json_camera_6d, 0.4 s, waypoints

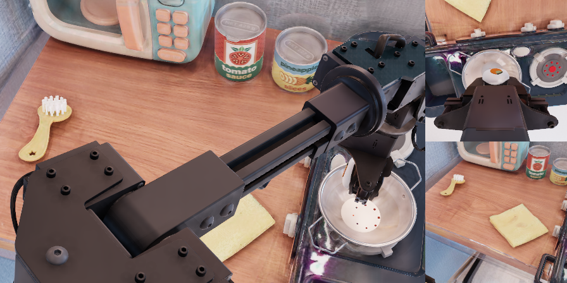R 147 30 548, 0 53 85, 37 -79 49, 26. Camera 594, 0 -55 -84
{"arm": {"position": [0.147, 0.030, 0.548], "rotation": [-0.929, -0.311, 0.202, 0.370, -0.786, 0.495], "gripper": 0.026}}

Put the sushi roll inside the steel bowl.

{"arm": {"position": [0.157, 0.053, 0.567], "rotation": [-0.948, -0.272, 0.165, 0.317, -0.794, 0.518], "gripper": 0.000}}
